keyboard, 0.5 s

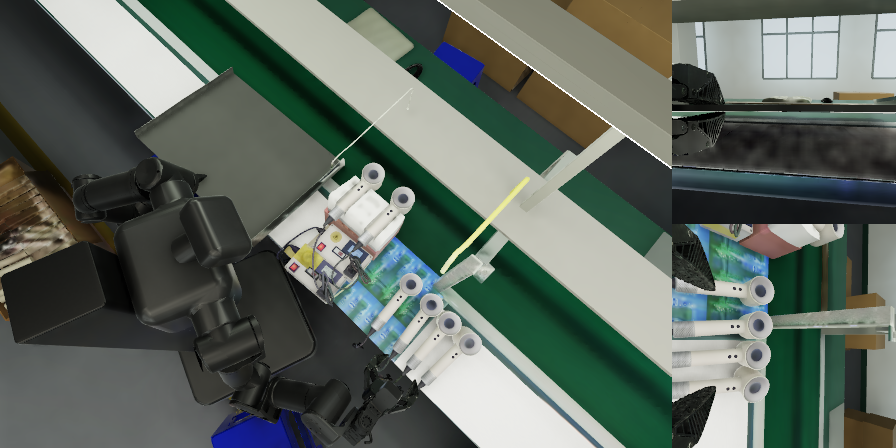R 189 1264 -16, 57 57 59, 73 -1 -68, 95. L -524 1477 672, 67 15 72, -10 99 -12, 4. Camera 1559, -1 95 31, 100 1 0

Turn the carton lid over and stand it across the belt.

L> a113 r55 w23 i5 q15 l8 x4
